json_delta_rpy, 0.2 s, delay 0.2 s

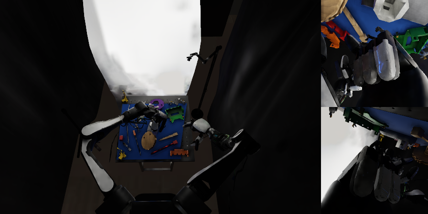R 367 -206 63, -25 88 -40, -91 -35 -20, 97, tips 41 137 67, 44 10 77, 27 75 4, 40 74 -11, 54 71 -26. L 369 -9 99, -77 -35 -53, 62 -61 -49, 33, tips 29 -104 72, 29 -47 75, 13 -73 13, 26 -76 -3, 41 -77 -15. Camera -139 -24 1206, 53 0 -85, 0 -100 0

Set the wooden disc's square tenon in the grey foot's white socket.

{"left": {"position": {"x": -10.1, "y": -5.8, "z": 2.6}, "rotation": {"roll": 3.6, "pitch": 1.8, "yaw": -5.7}, "grip": 0.32}}
